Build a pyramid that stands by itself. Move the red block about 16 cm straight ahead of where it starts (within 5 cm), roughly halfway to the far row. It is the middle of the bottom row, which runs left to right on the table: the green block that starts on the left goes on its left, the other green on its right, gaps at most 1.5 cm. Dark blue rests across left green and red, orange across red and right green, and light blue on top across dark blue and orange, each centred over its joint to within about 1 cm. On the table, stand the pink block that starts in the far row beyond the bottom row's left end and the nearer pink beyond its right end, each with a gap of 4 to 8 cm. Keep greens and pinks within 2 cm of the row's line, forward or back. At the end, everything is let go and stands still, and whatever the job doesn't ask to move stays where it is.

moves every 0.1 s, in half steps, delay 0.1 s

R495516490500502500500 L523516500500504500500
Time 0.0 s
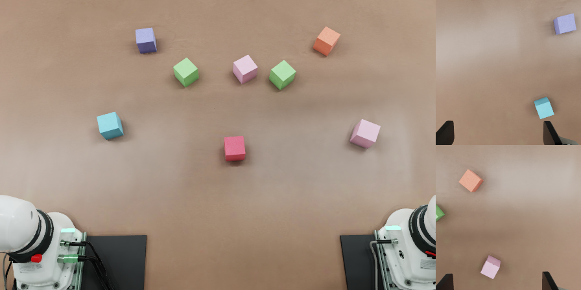C569 R634635411497600494600504505089e636592301 L379632407496600498600504492089e375590294

R493532478500506500500 L549532501503510499500
R490544469503508499500 L570546502503514499500
R486550458503510499500 L583554501503516499500
R483548449504512500500 L585554495503516499500
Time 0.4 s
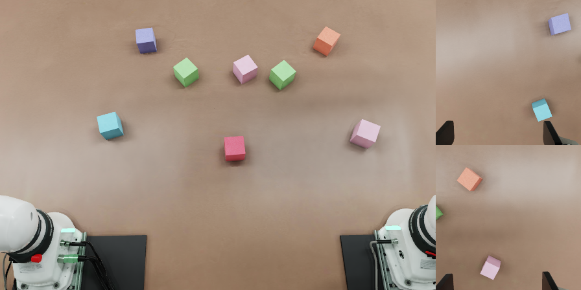C569 R633640411497600493600504504089e636592299 L385636408496600499599504487089e376590294

R481546442504512500500 L581552494505516498500
R482544440505512498500 L579550493505514498500
R484544441505512498500 L578548491505514498500
R483546442505512498500 L579546489505514498500
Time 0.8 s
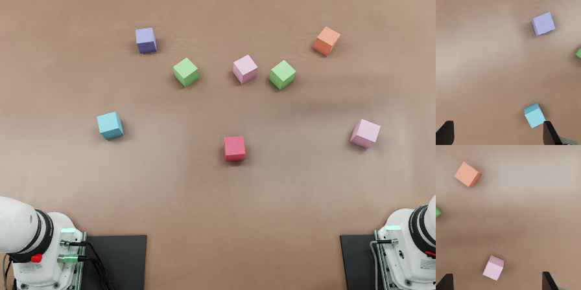C569 R632647406496600493600504501089e636590293 L397643409496600500598504479089e378590293

R484546445505512498500 L579546489505512498500
R486548446505512498500 L579546489506512496500
R486548446505514498500 L579546489504512495500
R485546448505514498500 L580546491504512495500
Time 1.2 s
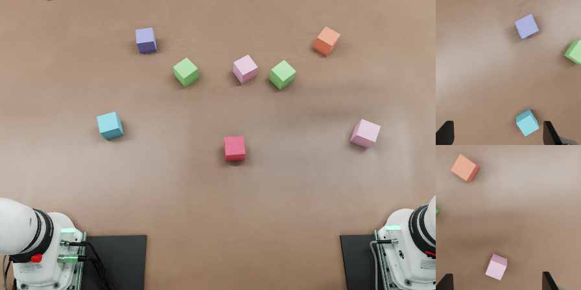C569 R629655399496600494600503496089e636589284 L410652409497600503595504470089e379590293

R485546448505514498500 L582546492504512495500
R485544448505512498500 L583548495504512495500
R485544448505512498500 L584550497501512496500
R485544449507512498500 L584552499501512496500
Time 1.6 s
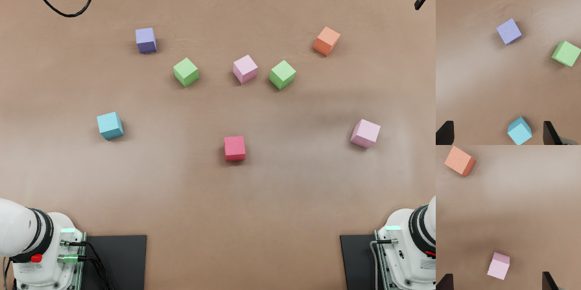C569 R628662394497600494600503492089e636588279 L420658409498600505593504463089e381590293

R485544449507512498500 L585550502501512496500
R485544449507514498500 L584550504504514495500
R485542449507514498500 L584550504504514495500
R485542449507514498500 L582550503503514497500
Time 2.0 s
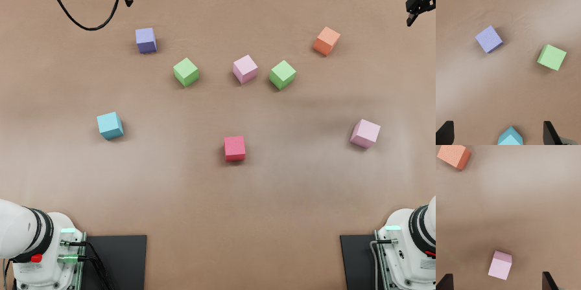C569 R626671388497600494599502487089e636588273 L435667409500600506589503455089e384592296

R483542449507512498500 L580548502503514497500
R482542451506512500500 L580548504503514497500
R482542451506512500500 L577548505503514497500
R481542453506514500500 L577550505503514499500
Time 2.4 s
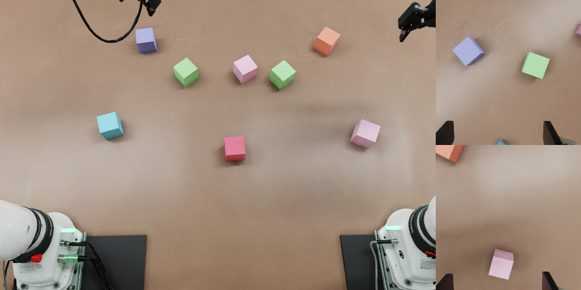C569 R624678382498600495599501484089e636588268 L446674409502600507586501449089e386593300

R481542453506514500500 L576548507504516500500
R480542452506514500500 L577548510504516500500
R480542452506514502500 L579546512504518500500
R479542454506514502500 L580544515504518500500
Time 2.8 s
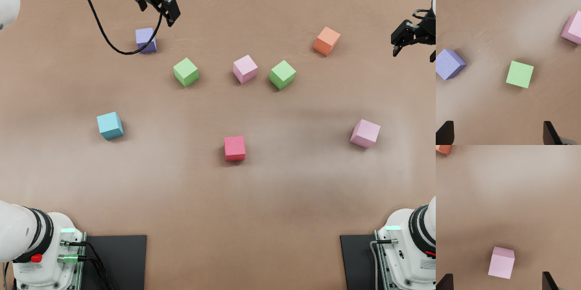C569 R623686377499600495598500479089e636589264 L457682408505600507582500443089e390595304

R479542454507514503500 L581544517504518500500
R477540453507514503500 L582544520504518500500
R477540453507514503500 L582544520504518500500
R477540453507514503500 L584544521504520500500
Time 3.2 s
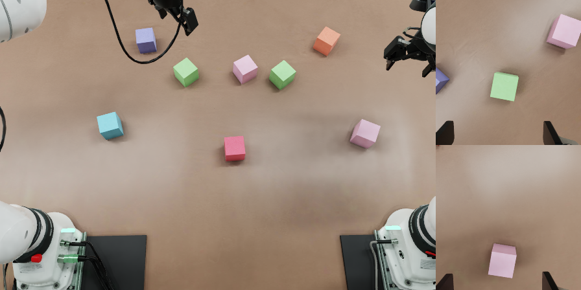C569 R621695371500600496597499475089e636589260 L470691408506599508577500436089e394599309

R478540456507514503500 L584546521505520498500
R478542456506514502500 L584546521505520498500
R479542458506514502500 L584546521503520497500
R479542458506514502500 L585546519503520497500
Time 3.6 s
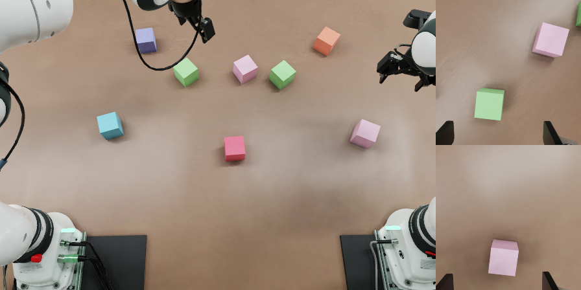C569 R619703365500600496595499470089e635590258 L482699408509599509571500430089e399604315

R479542460507514503500 L584548521505520498500
R479542460507514503500 L584548521505520498500
R481542461508514501500 L585550519505520498500
R481542461506514500500 L585550519503520497500
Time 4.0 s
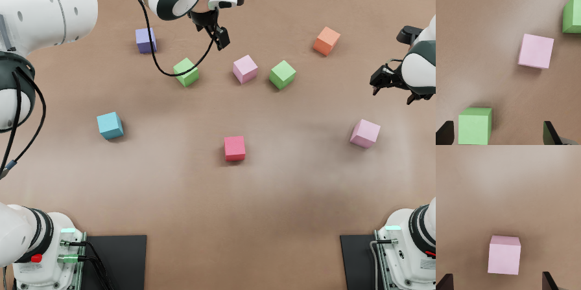C569 R617711360500600497594498466089e635590257 L494707409511599509565500424089e405611320

R482542461506514500500 L585552519503520497500
R483542466506514502500 L582552520503520497500
R483540470507512503500 L575550522503518497500
R485530477506510502500 L563538521503516497500
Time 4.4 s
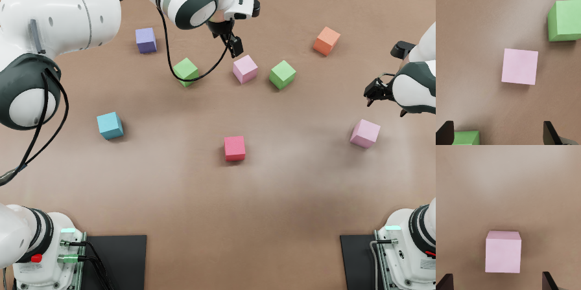C569 R616718356501600497593498463089e634590256 L503715409512599508559499420089e410617324

R487522482506510502500 L552532521503514497500
R487516489506508502500 L542524520505512498500
R488512493503508503500 L536520518505510498500
R488510493503508503500 L531516514504510500500
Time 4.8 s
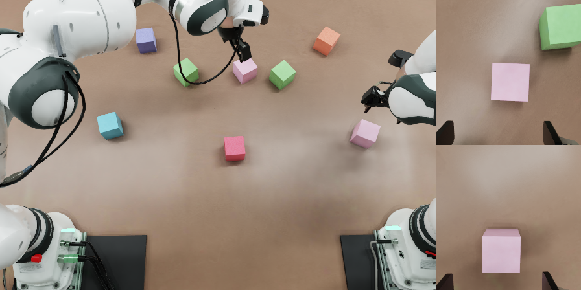C569 R616723353501600498592498460089e634590256 L511722410514599508554499416089e415625328

R487510495503508503500 L527514512503510499500
R486508497503506503500 L524508511503508499500
R486510497503506503500 L519508511503506499500
R486512497501506503500 L517510511
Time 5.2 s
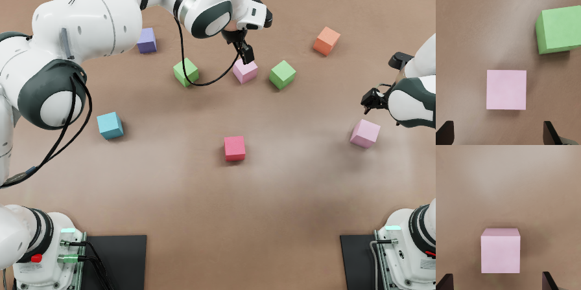C569 R616724352501600499591499460089e634590256 L514725410515599507552499415089e417628329

R486514497501506503500 L517512511503506499500
R485516499501506503500 L517512511504506500500
R485512499501506503500 L515508512504504500500
R485510499 L513504511
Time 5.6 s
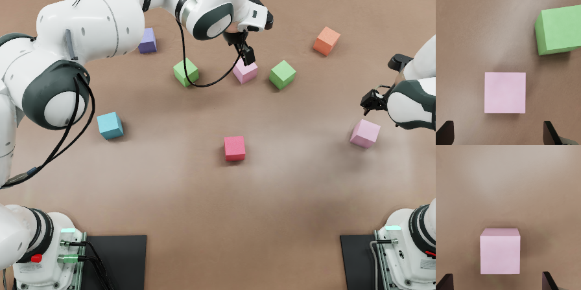C569 R616725352501600499591499459089e634590257 L514727410515599507552498415089e417629329

R487506500 L511498511
R487504501501506503500 L509496510
R487504501503506503500 L509496510
R487502501503506503500 L510496508
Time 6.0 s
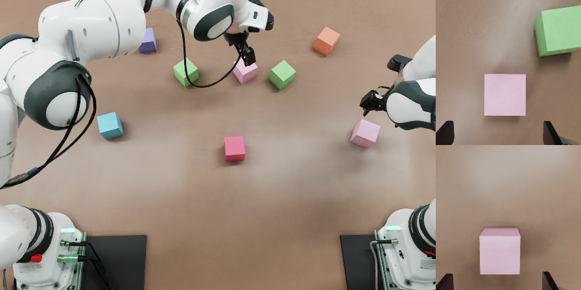C569 R615726352501600499591499459089e634590258 L515728411515599508552499414089e418630329

R489504500 L507500505
R493502497 L504502501
R496502499
hold
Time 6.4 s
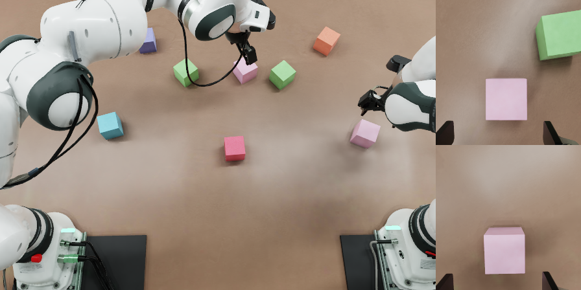C569 R614726352500600500590500457089e634590258 L516727412515598509551500414089e418631330

hold
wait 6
R503528497 L504526500
R506558496 L511554500498498499500
R505582493 L516578502
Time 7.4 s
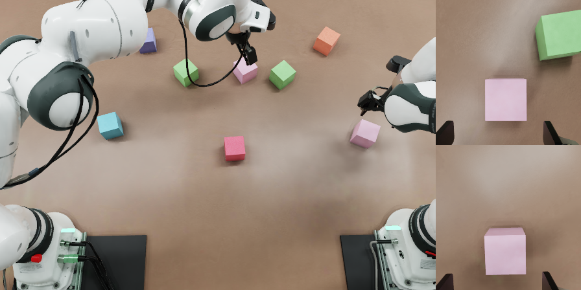C569 R614728352500600501590501457089e634590259 L516728411515598509551500414089e419632330

R503590493 L524588505
R500576494494498498500 L525574507
R499564497 L524562511
R501552503 L521548512
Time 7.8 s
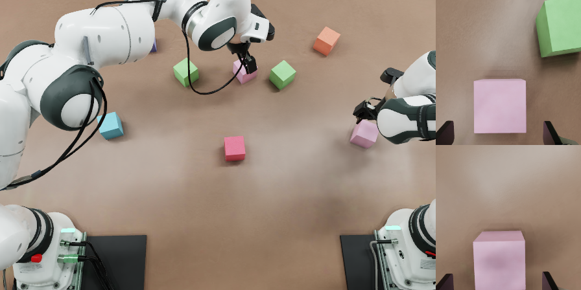C569 R615739350500600501590501457089e632588271 L518740411515599507551498414089e420638332

R502542507 L517538513
R505534510 L514532514504496500500
R505528510 L512528513504496501500
R505520510 L510520512504496501500
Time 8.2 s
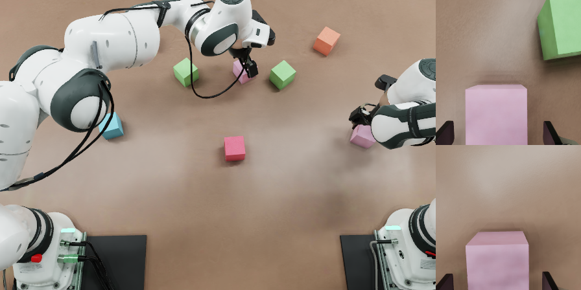C569 R614746349500600500590500457089e631588280 L519746411516599506551498414089e422643333

R504518512 L511520511504496501500
R504518512 L509520510504496501500
R506518513 L507522509506496502500
R506520513 L507522509506496502500
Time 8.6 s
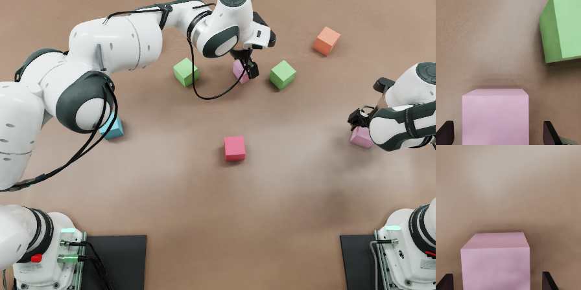C569 R614749349499600500590500456089e630589285 L520749412516599506551498414089e423645333

R506514513 L505516508504496501500
R503510514 L507512509504496500500
R503504514 L505506508504496500500
R503502514 L505504508504496500500
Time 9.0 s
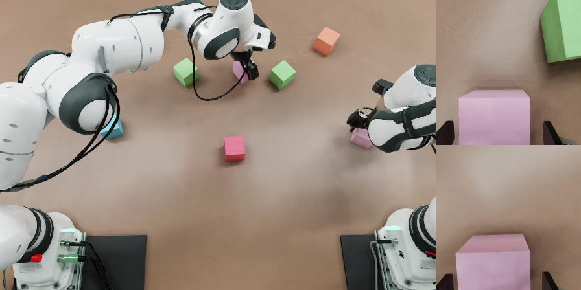C569 R614751349500600500590500456089e630589288 L520751412515599507551498414089e423647334

R504500512 L504504508
R504500512 L504504508
R505500510 L504504506
R502500505 L504504501
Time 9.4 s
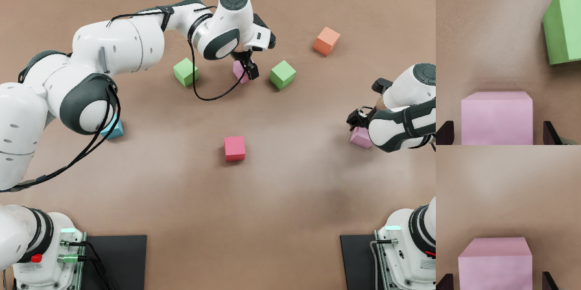C569 R614751350500600500590500457089e630590289 L520751413515598508551499414089e424647333

L504502500
hold
hold
hold
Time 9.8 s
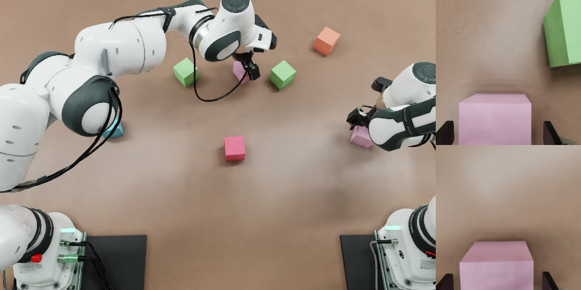C569 R615751351500600500590500457089e630590290 L521751413515598509552500414089e424647333

hold
hold
hold
hold
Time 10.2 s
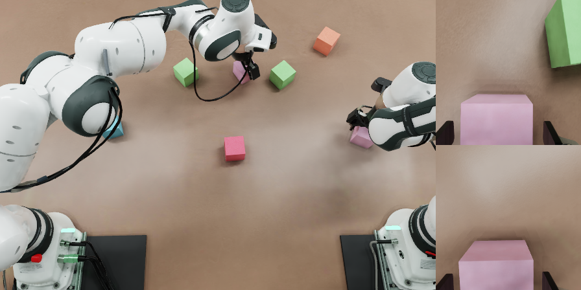C569 R615751351500600499590499457089e630590290 L521751413515598509552500415089e424647333

R500498500502500501460 L498500499500500500460
R502498501502500501460 L498500499500500500460
R500498500502500501460 L498500499500500500460
R500498500502500501460 L498500499500500500460
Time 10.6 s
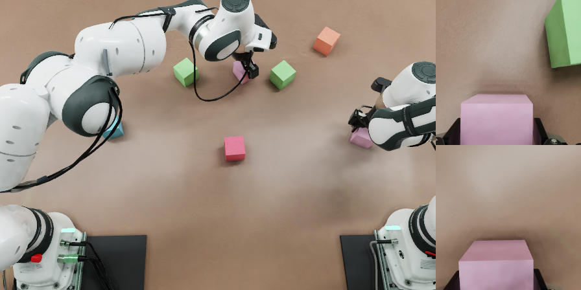C569 R615751351501600499590499457065e630590290 L521751413515598509552500415065e424647333

R500498500502500501460 L498500499500500500460
R500498500502500501460 L498500499500500500460
R500498500502500501460 L498500499500500500460
R500498500502500501460
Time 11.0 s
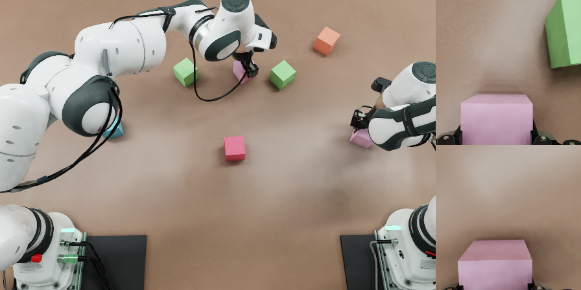C569 R615751351501600499590499457055e630590290 L521751413515598509552500415059e424647333

hold
hold
hold
hold
R498472499500498500490 L495472496499502502490
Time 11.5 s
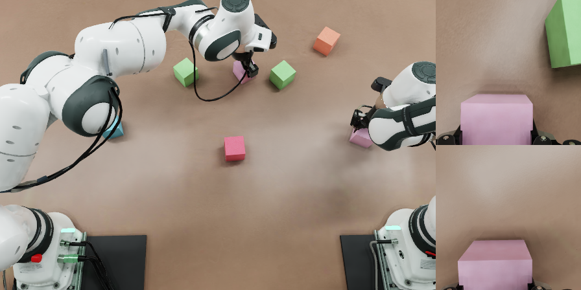C569 R615751351500600500590500457055e630590289 L521751413515598509552500415059e424647333

R496446499 L493446495499504502490
R476436508500490500490 L472430483499510502490
R456430520500484500490 L450424468497514501490
R438440530500482500490 L425430450497520503490
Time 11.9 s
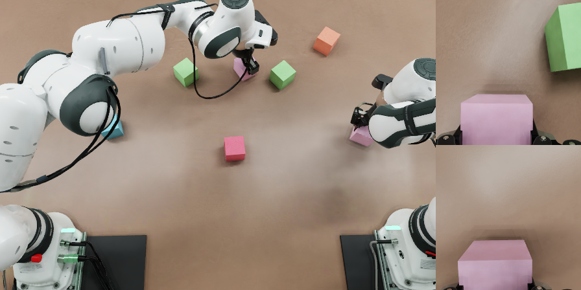C569 R613746352500600500591500458055e630589284 L521746414516598510552501414059e423644333

R427454535497480501490 L410440439495524502490
R421470539496480500490 L403450429495526502490
R419480540494482500490 L400458424495526502490
R418490542494482500490 L401464422497526501490
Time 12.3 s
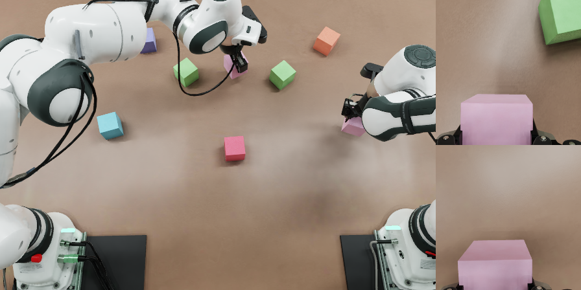C569 R603739357500600503594501467055e630588279 L511739410516598509545501411059e416631331

R416498543492482499490 L403466421497526501490
R415506545493482497490 L405470422498526499490
R417510546491482497490 L405470422496526499490
R416514548491484497490 L405472424496526499490
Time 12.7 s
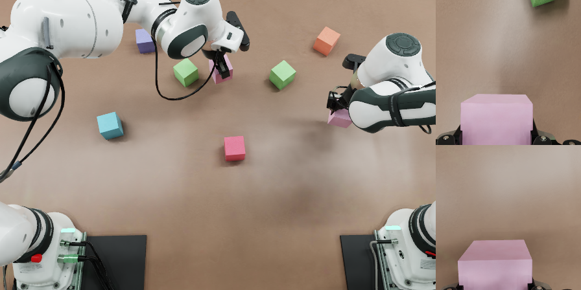C569 R591735362499600503597502476055e628589282 L498736403516598507535501406059e407619328

R415516550493484497490 L404474426498526499490
R415518550493484495490 L405478428498526499490
R415520550493484495490 L407480429498524499490
R415522550493484495490 L409486430498524499490
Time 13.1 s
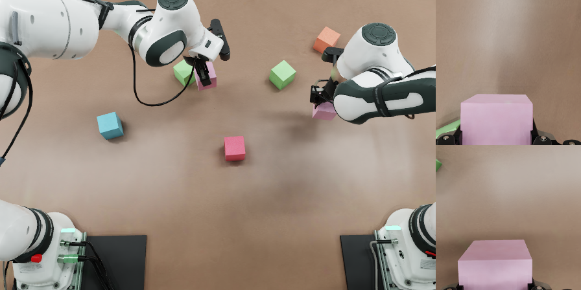C569 R581735367498600503599502484055e626590289 L487735396517598505526500403059e399611324

R417524550493484495490 L408490432500524500490
R418530553493484495490 L412498433500524500490
R418534553493484495490 L414504434500524500490
R423544552493486495490 L422518441500524500490
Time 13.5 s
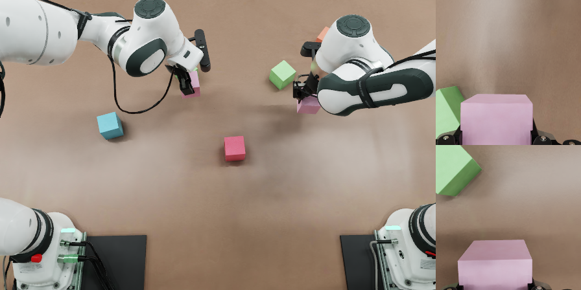C569 R568735372498600503600502493055e623593298 L475736389517598502517499401059e393605319

R431550549493488495490 L432526447501522498490
R449548541495490496490 L451522458501518498490
R467552532496494494490 L469524469501514498490
R484552526496498494490 L484522479501512498490
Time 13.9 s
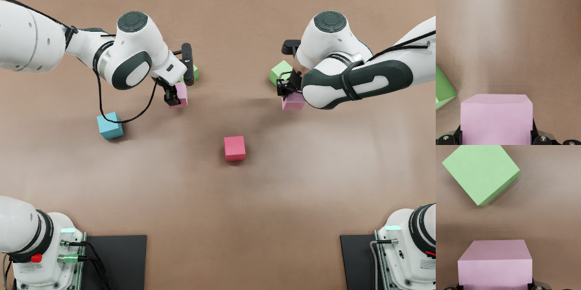C569 R557739378497600501600502501055e619598309 L464742382517599500507499400059e389602317

R492548522498500495490 L493520485501510498490
R496544522498500495490 L497522490501510498490
R498540523 L498524495502508501490
R498536523 L496520499502508501490
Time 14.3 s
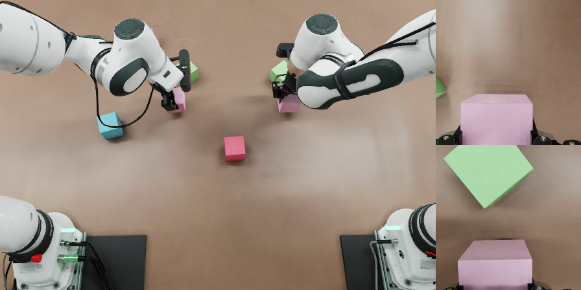C569 R555744378498600499600502503055e618600313 L462745380518598500506499400059e389603317

R498536523 L498520499502508501490
R499536521 L501518498502508501490
R500538522 L503518499502508501490
R500540522 L503518499502508501490
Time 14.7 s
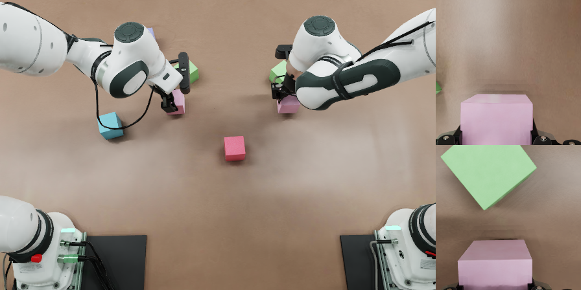C569 R555746378498600499600502503055e617602315 L461748380518598499505498400059e389604319

R500534522 L502514501502508501490
R500530522 L502508501502508501490
R499524521 L504504501504508501490
R501522520 L503500503504508501490
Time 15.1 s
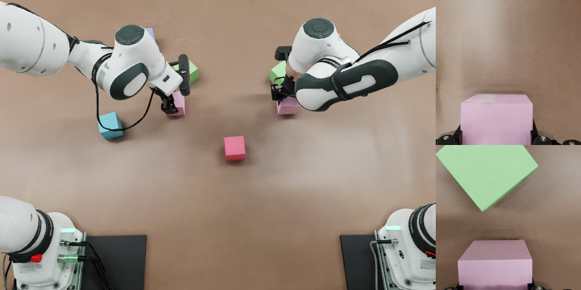C569 R555748378498600499600502503055e617603316 L461750379518598499505498400059e389605320

R501522520 L503500503504506501490
R500520517 L504500501502506501490
R498516512
R498510506
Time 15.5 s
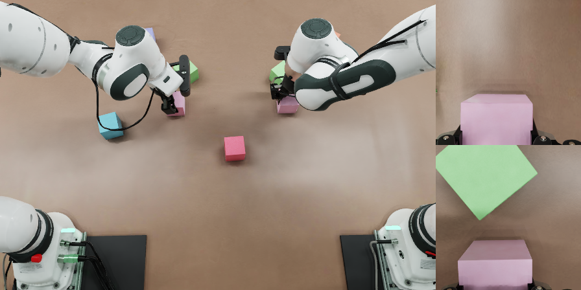C569 R555750380500600500600500502055e616604318 L462750379518598500504499400059e390605320

hold
hold
R501496496
R503496497
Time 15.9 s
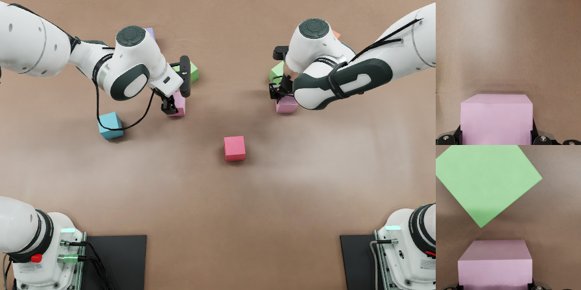C569 R554751381500600499600500502055e616605320 L462750379518598500502499400059e390605320

R503496497
R503496497
R503496497
R503496497
R503496497
R503496497
R503496497501500498535 L500500500500500500530
R503496497501500498535 L500500500500500500530
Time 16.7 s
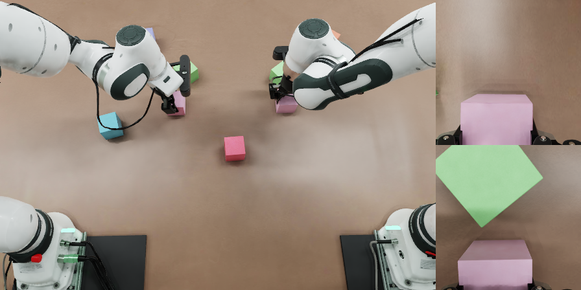C569 R554751381500600499600500502055e616605320 L462750380518598500502500400059e390605320

R503496497501500498535 L500500500500500500530
R505496498500500500527 L500500500500500500524
R505496498500500500515 L500500500500500500511
R507496498
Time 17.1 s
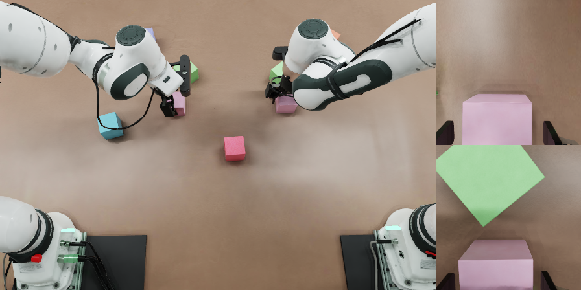C569 R554751381500600500600500502087e615605320 L462750380518598500502500400089e390605320

R505498498
R506498496
R503500497
hold
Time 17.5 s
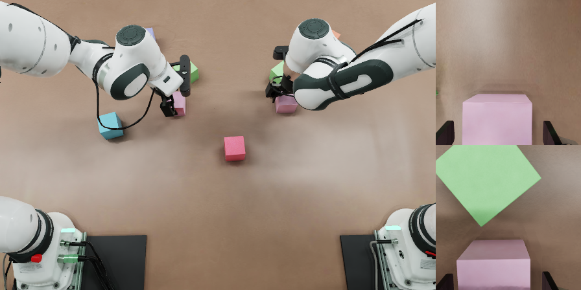C569 R555751381500600500600500502089e616605319 L462750380518598500502500400089e390605320

hold
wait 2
R500470500 L500482500
R500438500 L500462500
R489404489 L499438497499498502500
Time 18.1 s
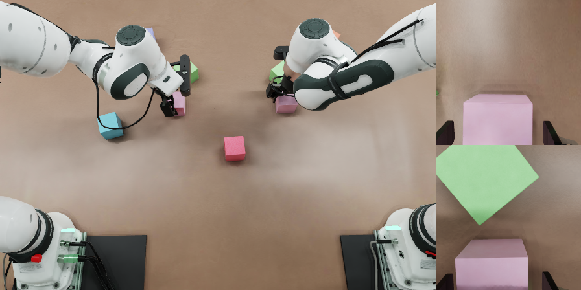C569 R555750381500600500600500502089e616605319 L462750380518598500502500400089e390605320

R476380478 L496416494499494502500
R459392461499496502500 L493406497499484504500
R447412448499494502500 L490406498498474506500
R436442438497494503500 L490416505497466507500
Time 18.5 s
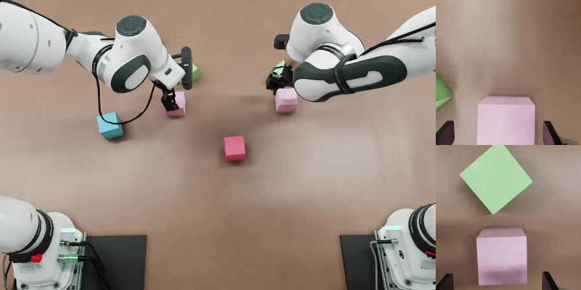C569 R552734379502600501600498502089e618598309 L463741382517599501504500400089e389602316

R430464431497496503500 L496424511497462509500
R426478430495498502500 L503436520497460509500
R424482429 L508446531497460509500
R421484430496500505500 L508456541497460509500
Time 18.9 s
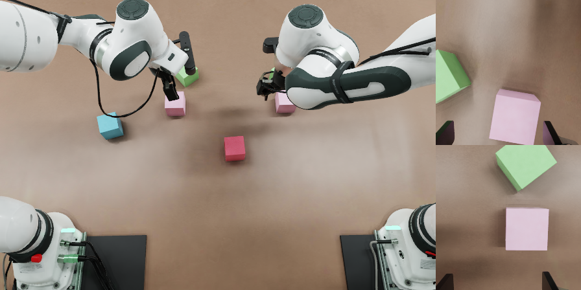C569 R544728370502600502600498506089e617596303 L463731385513599502520500402089e389599311

R419484431 L507464550497460509500
R416484432 L509474555497460509500
R416486432 L514484559495460509500
R414488434495502502500 L518496560495460509500
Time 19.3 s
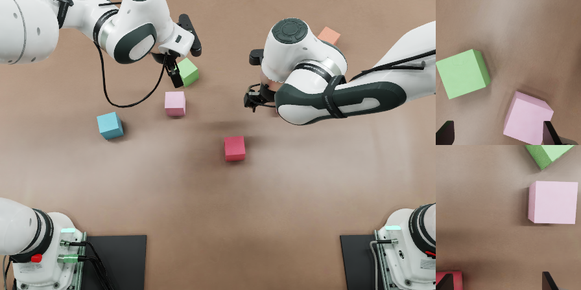C569 R534726360501600502600499507089e615595301 L464725392508600504538500407089e391600312

R413488436 L521502563495460509500
R412492439495500502500 L521508563493462508500
R413498446 L521510559493464508500
R426504459 L518508549495472507500
